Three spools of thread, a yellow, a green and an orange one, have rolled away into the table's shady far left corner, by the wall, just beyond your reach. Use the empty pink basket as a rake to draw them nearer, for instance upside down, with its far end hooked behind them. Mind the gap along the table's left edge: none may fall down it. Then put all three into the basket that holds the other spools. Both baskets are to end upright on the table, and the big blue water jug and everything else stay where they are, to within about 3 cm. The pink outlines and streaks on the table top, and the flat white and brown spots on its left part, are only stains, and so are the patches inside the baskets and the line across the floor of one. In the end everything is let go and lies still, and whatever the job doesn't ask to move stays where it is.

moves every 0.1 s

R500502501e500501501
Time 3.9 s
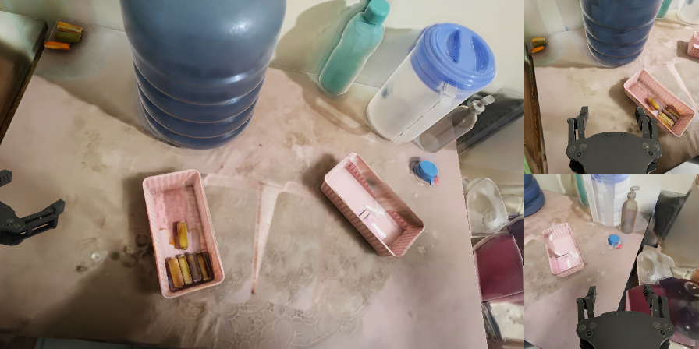C563 R668619279474558577595500531072e648613167 L453620295536559573590499456073e454590171

R499507504499500501500e499505504
R496515508499500503500e499510508
R492522512499499504500e498515512
R489528517498499505500e497519516
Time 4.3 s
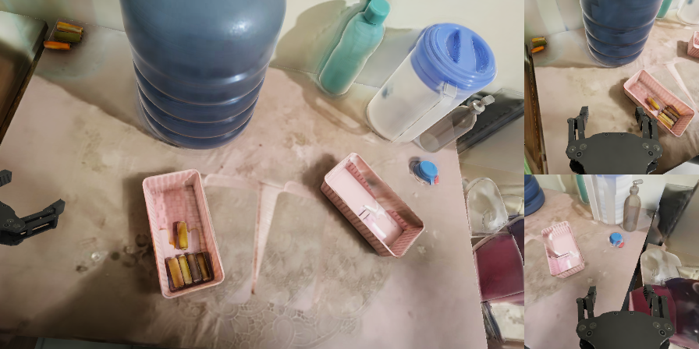C563 R666625283472558576595504532072e647617170 L453620295536559573590499456073e454590171

R483532522498498506500e497522521
R477534526497497506500e496524525
R470536530497495505500e496525529
R462535534497493504500e496525533
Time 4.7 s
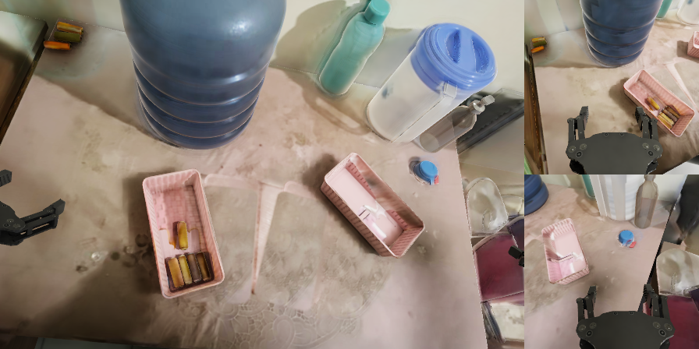C563 R657640294465560572593511536072e646626180 L453620295536559573590499456073e454590171

R455533536497492504500e495524536
R450529537497490502500e495522538
R447526537497489500500e495520540
R444521536498488498500e495517541
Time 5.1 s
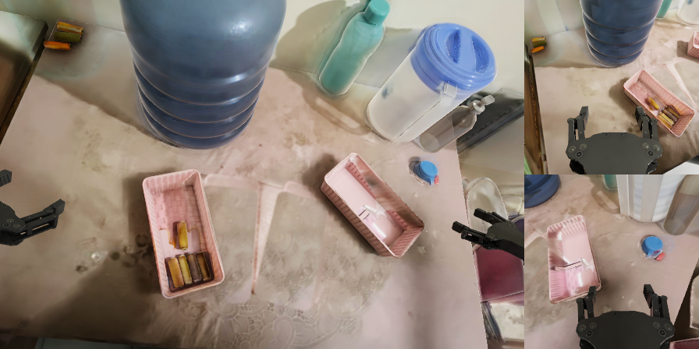C563 R639652309456563564587513547072e645635195 L453620295536559573590499456073e454590171

R443516533499488497500e495513540
R445512530499488495500e495510539
R450509527500489494500e496507538
R454505523501489494500e496505534
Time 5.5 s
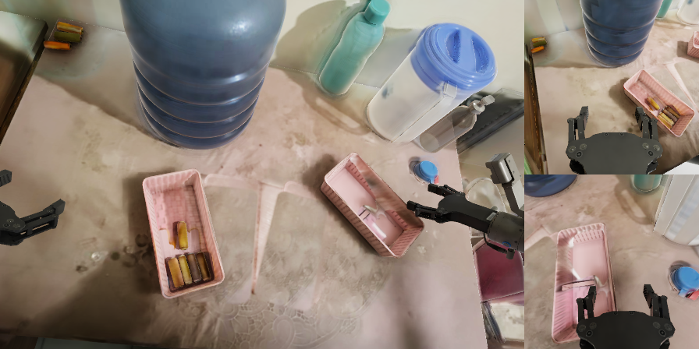C563 R619656321452567556580507560072e644639210 L453620295536559573590499456073e454590171

R462504519501491493500e497503530
R469502515501492494500e497501525
R477501511501494496500e498501518
R486501506500497498500e499500511
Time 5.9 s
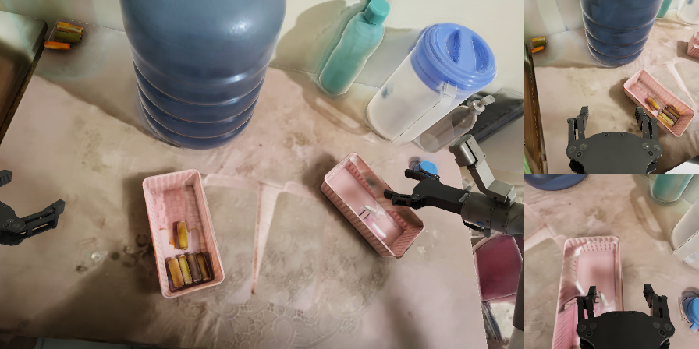C563 R609657327452570552574501568072e643639218 L453620295536559573590499456073e454590171

R494501502e499500505
hold
hold
hold
hold
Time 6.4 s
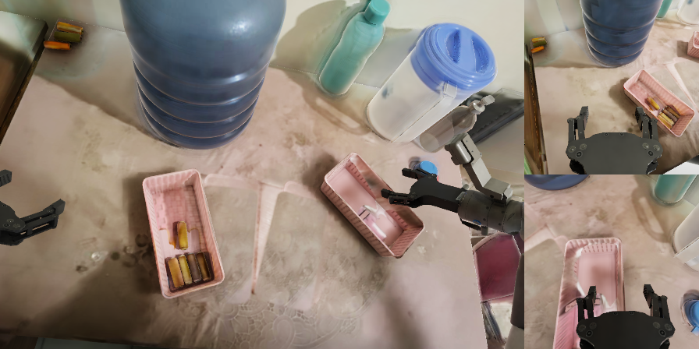C563 R608657327452571552574500568072e643639219 L453620295536559573590499456073e454590171

R501505501500500500463
R502510501500500500463
R502513500500500500474
R502514499500500500492e509496494
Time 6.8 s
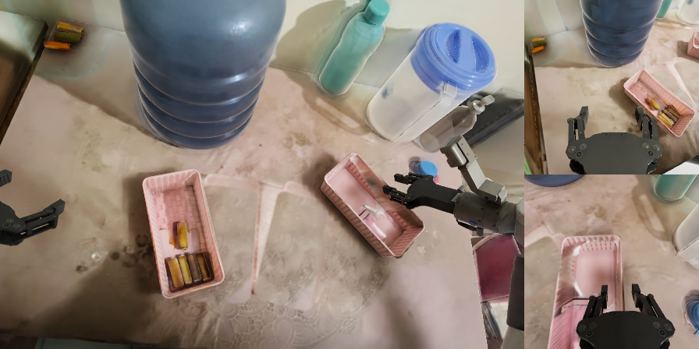C563 R608661327451570552573500568037e643640218 L453620295536559573590499456073e454590171

R503514500e511495494
R504516499
R502515499
R502514499
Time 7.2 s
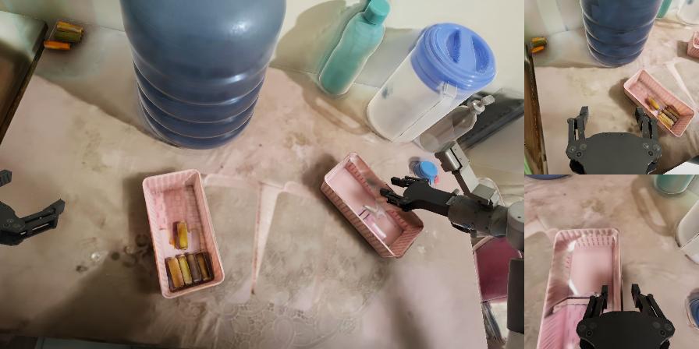C563 R609666328452570552573500568036e645639217 L453620295536559573590499456073e454590171

R502513499
R502512499e504498496
R501507499500501500464e505498498
R501504499499500499464
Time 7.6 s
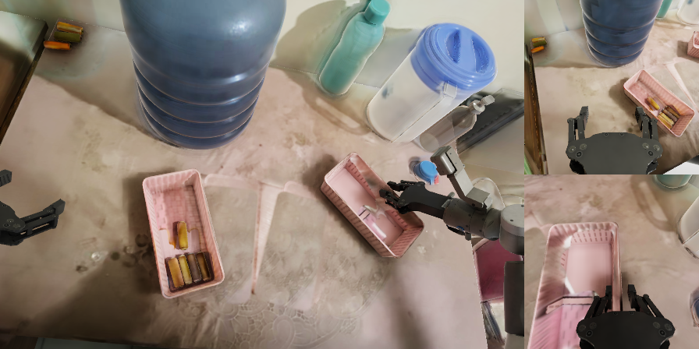C563 R610670328452570552574500567015e645638215 L453620295536559573590499456073e454590171

R500501499499500500476
R500500500500500500495
hold
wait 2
R501488500
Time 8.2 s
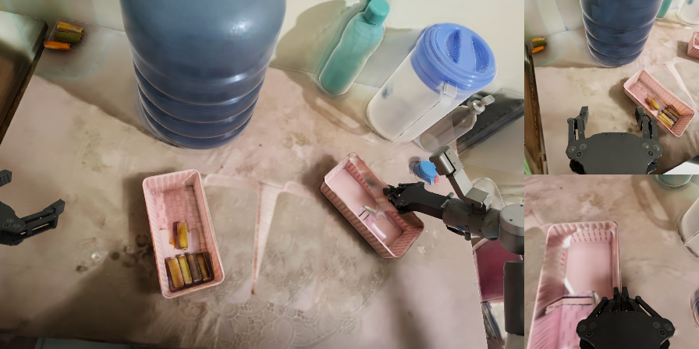C563 R609669327452571552574501567003e646638216 L453620295536559573590499456073e454590171

R500475500
R500460501
R500454502
R501450502
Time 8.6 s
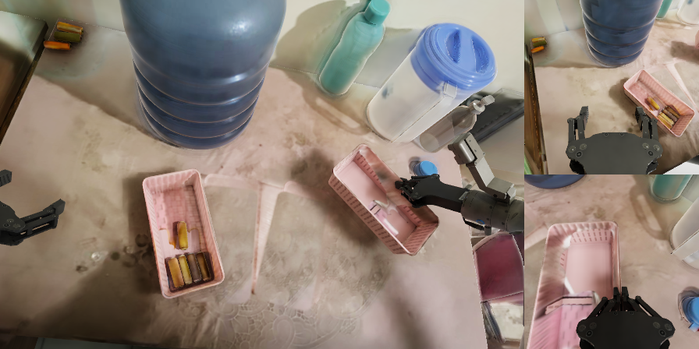C563 R609655327452571551574501567003e650636219 L453620295536559573590499456073e454590171

R500449502e524482519
R500468502e518487512
R501489502
hold
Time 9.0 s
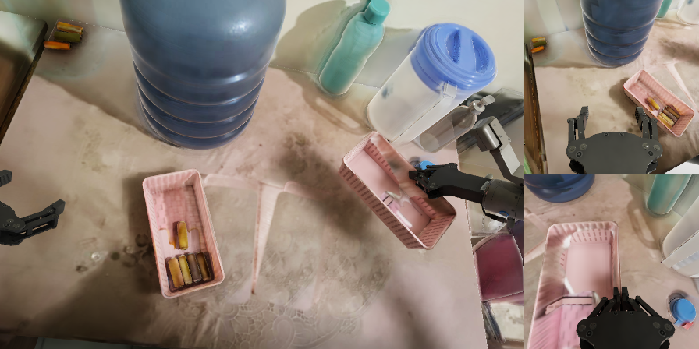C563 R609645327452571552574500568003e655632223 L453620295536559573590499456073e454590171

hold
hold
R498500501501499500498e499500501
R489500504503496501498e496502503
R476501506505492501498e491505507
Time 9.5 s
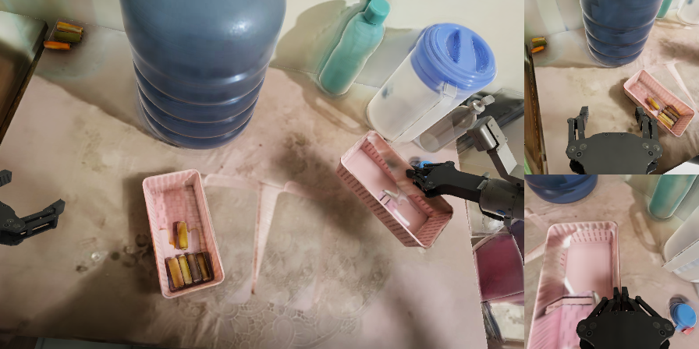C563 R607645328450569552571498570003e654632224 L453620295536559573590499456073e454590171

R462501508507488502498e485508511
R450499508509484503498e481510514
R438497507512481503498e478510516
R428494504514479504498e475510518
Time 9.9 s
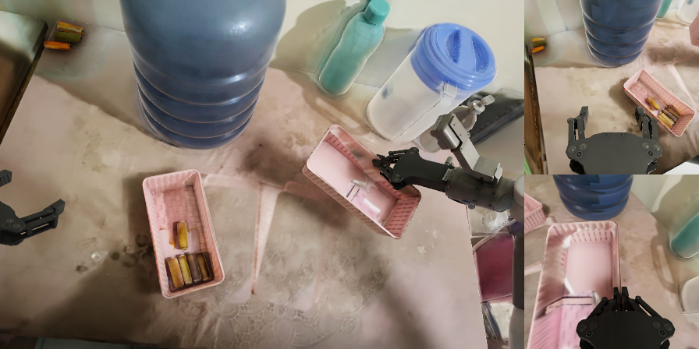C563 R586644332436559549553488584003e647636230 L453620295536559573590499456073e454590171

R420490500516477504498e471509520
R415486494518475504498e469508522
R411482487519473505498e468505522
R411479479520473505498e468503522
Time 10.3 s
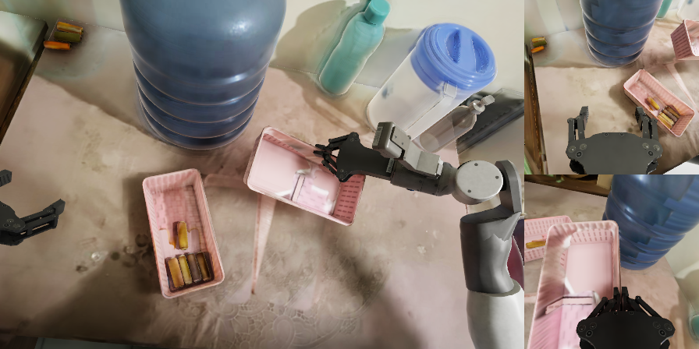C563 R551638330418544536522465591003e635639239 L453620295536559573590499456073e454590171

R413477472520473505498e468501521
R418476465520474505498e468499520
R426477461519475505498e470498518
R435478459518477505498e473497516
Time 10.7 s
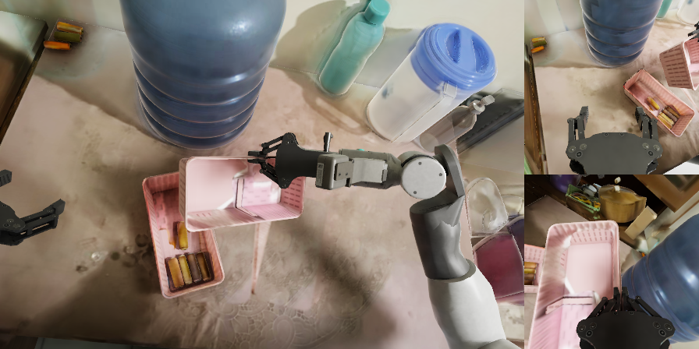C563 R519628317406531515493440580003e623638247 L453620295536559573590499456073e454590171

R446481461516480505498e476496514
R458485466513483504498e480496511
R470490474510488502498e485496508
R482494484506493501498e491498505
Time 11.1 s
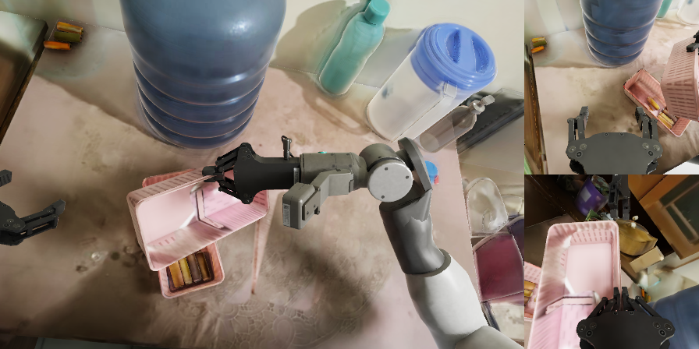C563 R504623305403526499480427565003e616637251 L453620295536559573590499456073e454590171

R493498493502497501498e496499502
R498499499
hold
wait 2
L508506495498501494500e501503500
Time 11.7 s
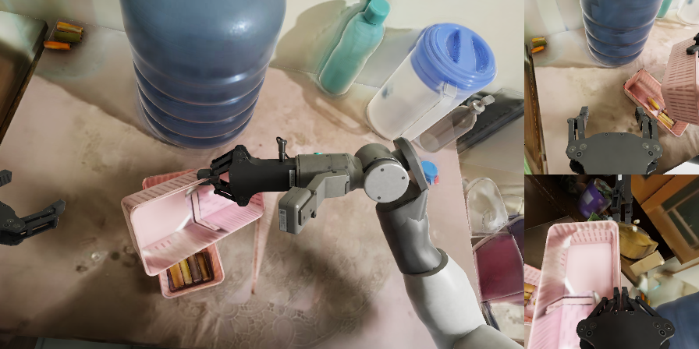C563 R503622304403525498479426564003e615637251 L453621295537558572590498456073e454591171

L529517484494505479500e505509499
L552523473491508463500e509516498
L562517468492510455500e512521498
L556505470494510457500e513520499
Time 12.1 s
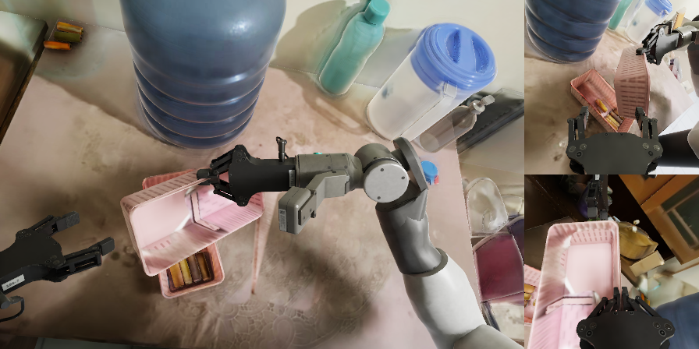C563 R503622304403525498480426564003e615637251 L474626283571539559570451448073e457596170

L535499481496506470500e508514500
L514499493499502487500e504507500
L503500498
hold
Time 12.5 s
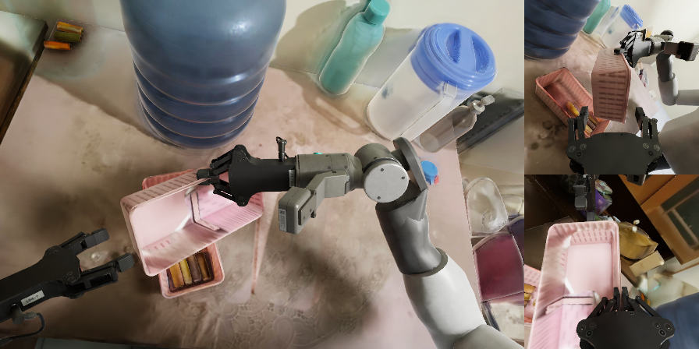C563 R503622304403525498480426564003e616637251 L480626279579526555558438447073e459599170

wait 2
L504502504
L508504508
Re514493510 L511503509e492495503
Re517492512 L512502509e490492503
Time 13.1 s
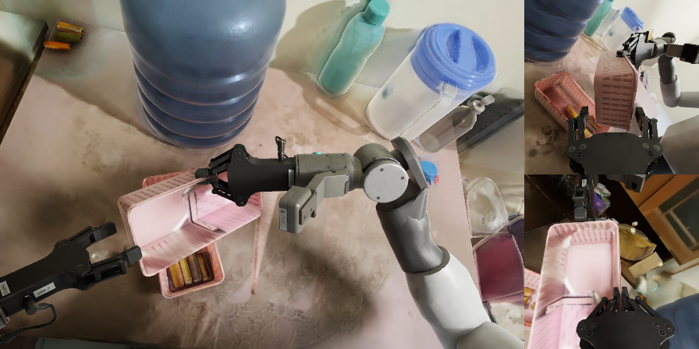C563 R502622304403524498480426564003e617636253 L482627282579526556558438447073e458599171

R502504501 L512505508
L512505508
L511503508
Re513493509 L511502508
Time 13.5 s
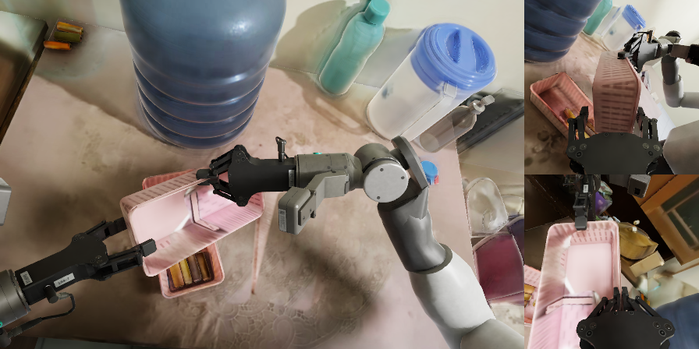C563 R502622304403525498480426564003e619635254 L486629285579526556558438448073e456599172

Re512493509 L507501505500501501460e495497503
R501502500 L504499502499501501460e495495502
L501500500499501500460
L501500500500500500460
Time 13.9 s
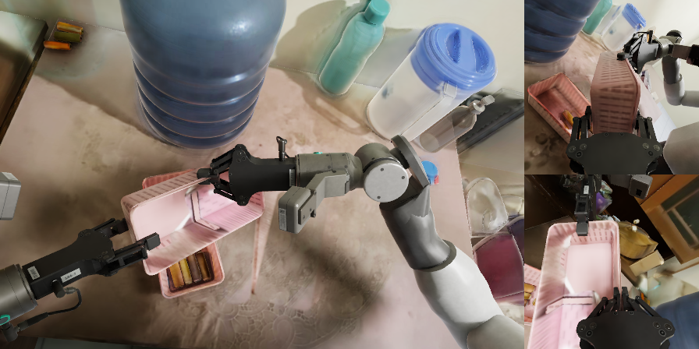C563 R503622305403525498480426564003e621634255 L488629286579527555558438448059e455599173

L501500500500500500460
L501500500500500500460
R500500499500500500532
R500500499500500500532
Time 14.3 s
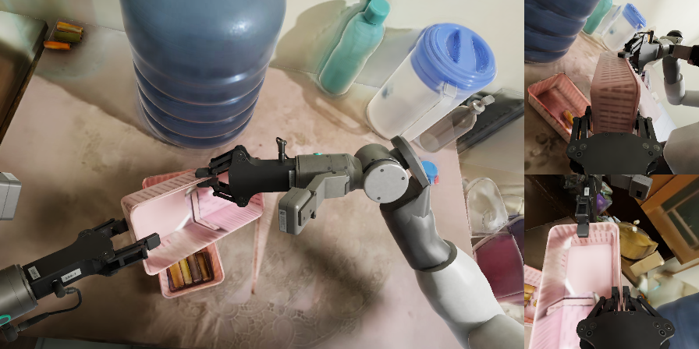C563 R503622304403525498479426564017e622634256 L488629286579527555558438448059e455599173

R500500501500500500525
R501500502500500500507
R501501502
hold
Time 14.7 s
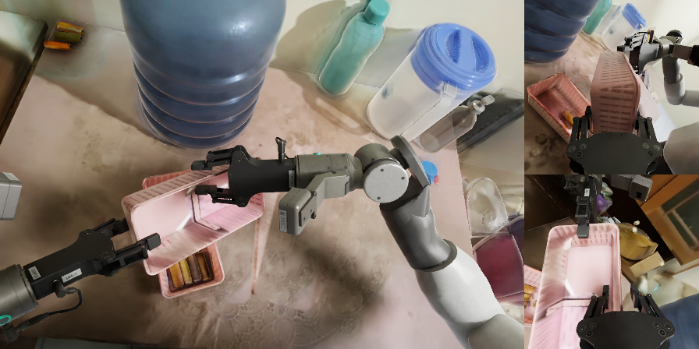C563 R502622304403525498479426564033e622633256 L488629286579527555558438448059e455599173

hold
R506486496 L500491500
R511471492 L500482500
R516454486 L499474500
R519448484 L498470500
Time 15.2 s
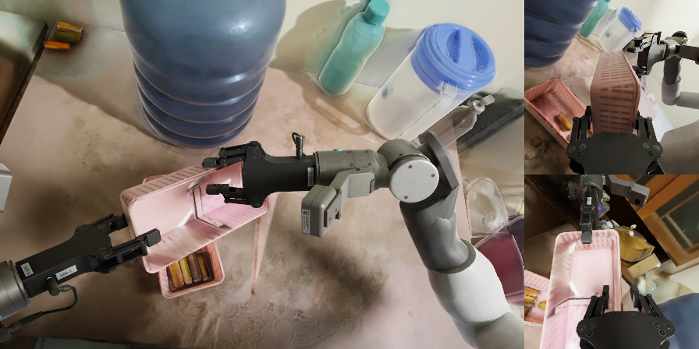C563 R507610300403525498479427565033e624632257 L488621286579527555557437448059e455598172

R512465489e512489511 L498481500
R504487496e509493507 L499494500
hold
hold
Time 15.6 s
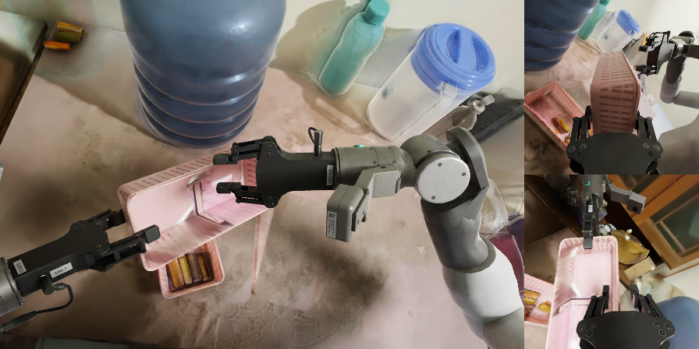C563 R509604298403525498479426564033e627630259 L488618286579527555558438447059e456598172

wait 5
L494499502503499503490e502502500
L480497507509496511490e507508498
L462492512517492520490e514515497
L445487513523489527490e520522497
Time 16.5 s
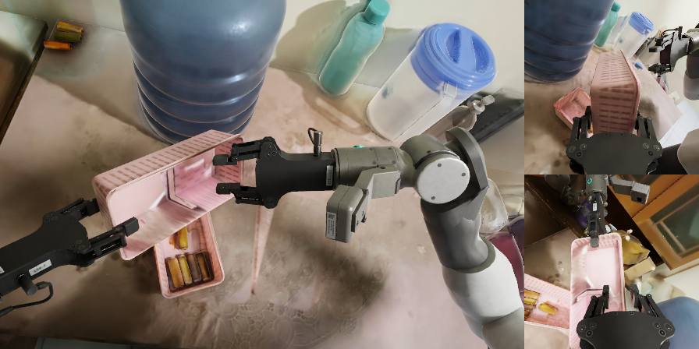C563 R509604298403525498479426564033e627630259 L477617290568532565573461443059e459601171

L434484509525487533490e524526498
L430484502523486536490e527528499
L432485493518487535490e527527502
L439488487513488531490e524525504
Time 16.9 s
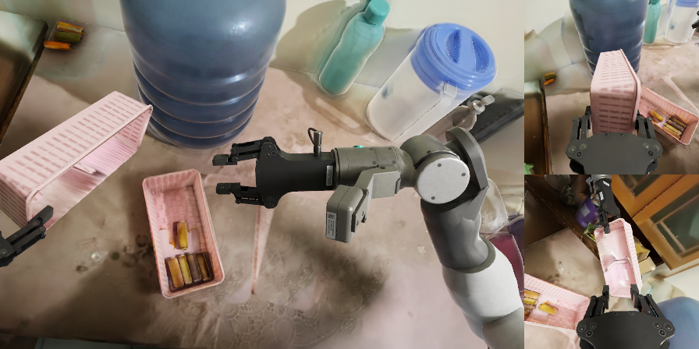C563 R509604298403525498479426564033e627630259 L450613290537537585587518454059e469611170

L452492485509490524490e520520504
L471495489505494514490e513512503
L488497495502497505490e506505501
L497499499
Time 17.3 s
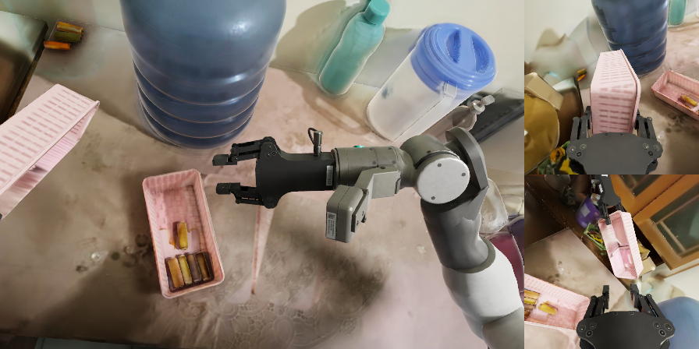C563 R509604298403525498479426564033e627630259 L440611287524536590586536462059e474616171

hold
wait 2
L497501503e499502502
L487506508502497501490e497506506
L473513517504494503490e494512512
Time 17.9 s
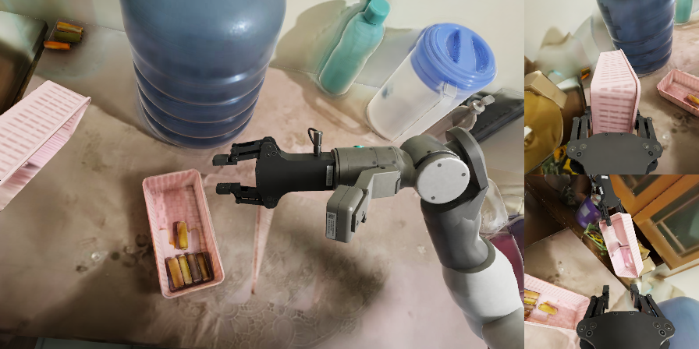C563 R509604298403525498479426564033e627630259 L436613289520535591586538466059e473617173

L463521525505493504490e490517519
L457528534506492504490e486520526
L454535542506491505490e484522533
L456541550505491507490e483522538
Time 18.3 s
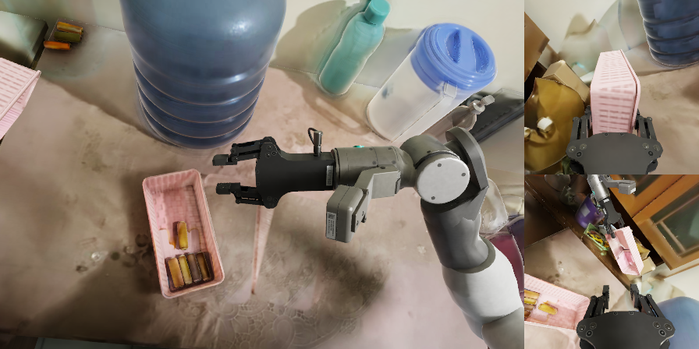C563 R509604298403525498479426564033e627630259 L418625303505529595586548481059e468625184

L461544558504493510490e481521544
L470543564503496512490e480518548
L479540569502498515490e480515552
L489534572502501518490e480510553
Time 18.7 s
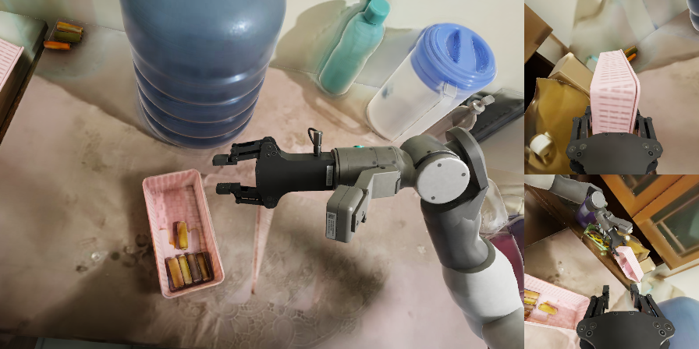C563 R509604298403525498479426564033e627630259 L406642329492525597574566489059e462631202

L499527573502504519490e481505553
L505520570502506521490e481500552
L511514564502509522490e482495549
L514509557501510521490e484491545
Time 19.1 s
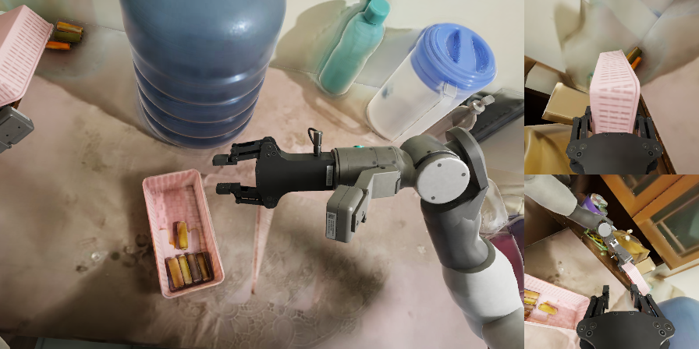C563 R509604298403525498479426564033e627630259 L409650355495519598549586486059e455631222

L514506548501510520490e485489540
L514503539501511518490e487488535
L511503529500510516490e489487529
L507501521500508512490e491488522
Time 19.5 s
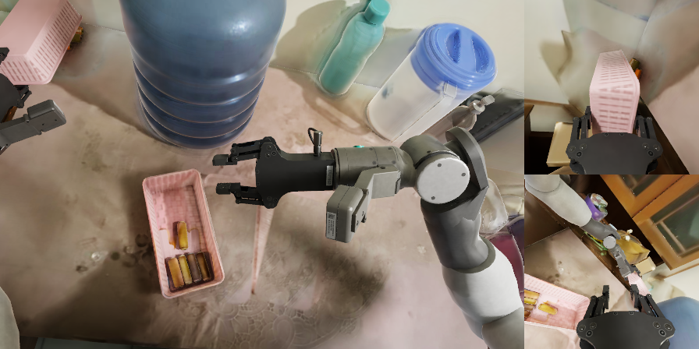C563 R509604298403525498479426564033e627630259 L415652369504517599524596483059e451627235

L505500514499506509490e493491516
L502500508499503506490e496494509
L500499503e498497504
hold
